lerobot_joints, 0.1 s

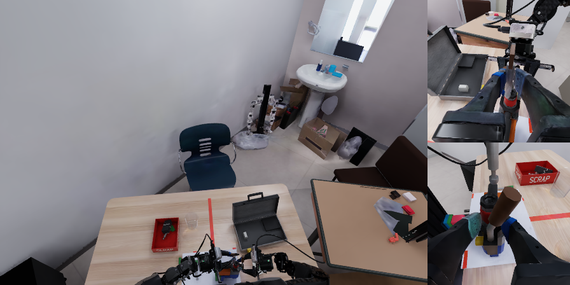R joints 20 64 -71 80 11 36 51, 176 -98 166, 7 96 -25, 100 -9 -5, 24. L joints -21 -43 64 110 -33 -21 -2, 185 -74 251, 14 -98 -14, -99 -14 2, 10. Camera -103 26 1256, 70 -5 -71, -8 -100 -1
{"right_j1.pos": 20.0, "right_j2.pos": 64.3, "right_j3.pos": -70.6, "right_j4.pos": 80.0, "right_j5.pos": 11.1, "right_j6.pos": 36.5, "right_j7.pos": 51.2, "right_grip.pos": 25, "left_j1.pos": -20.9, "left_j2.pos": -42.8, "left_j3.pos": 64.5, "left_j4.pos": 110.3, "left_j5.pos": -33.4, "left_j6.pos": -21.3, "left_j7.pos": -1.9, "left_grip.pos": 11}

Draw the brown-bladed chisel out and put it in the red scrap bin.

{"right_j1.pos": 20.1, "right_j2.pos": 65.7, "right_j3.pos": -70.2, "right_j4.pos": 83.0, "right_j5.pos": 12.6, "right_j6.pos": 36.6, "right_j7.pos": 49.1, "right_grip.pos": 15, "left_j1.pos": -20.7, "left_j2.pos": -50.9, "left_j3.pos": 60.8, "left_j4.pos": 114.7, "left_j5.pos": -42.0, "left_j6.pos": -15.5, "left_j7.pos": 7.3, "left_grip.pos": 0}
